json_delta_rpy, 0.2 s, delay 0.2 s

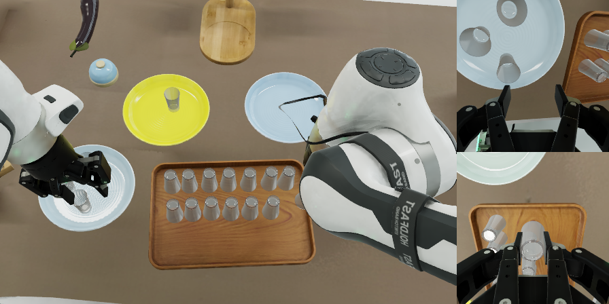R 323 -133 114, 1 7 -100, -99 -10 -1, 27. L 300 251 96, -6 -26 -96, 18 -95 25, 61. Camera -16 3 850, 49 1 -87, 6 -100 2

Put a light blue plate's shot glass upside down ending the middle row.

{"right": {"position": {"x": -0.3, "y": 0.6, "z": -0.4}, "rotation": {"roll": -0.3, "pitch": -0.2, "yaw": -0.2}, "grip": 0.00}, "left": {"position": {"x": -0.3, "y": 0.6, "z": -0.5}, "rotation": {"roll": 0.3, "pitch": 0.3, "yaw": 0.2}}}
